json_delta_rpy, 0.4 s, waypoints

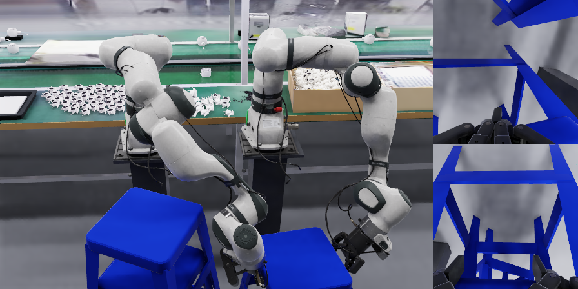R -437 -440 -292, -7 58 -81, -99 -13 0, 89. L -470 -159 -277, 39 -18 -90, 91 22 35, 0. Camera -1451 34 891, 84 -5 -54, -6 -100 0

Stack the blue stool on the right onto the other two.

{"right": {"position": {"x": -2.5, "y": 29.5, "z": 19.1}, "rotation": {"roll": 2.0, "pitch": -0.3, "yaw": 0.1}}, "left": {"position": {"x": 0.7, "y": -25.2, "z": 19.6}, "rotation": {"roll": -2.8, "pitch": 0.4, "yaw": -0.8}}}
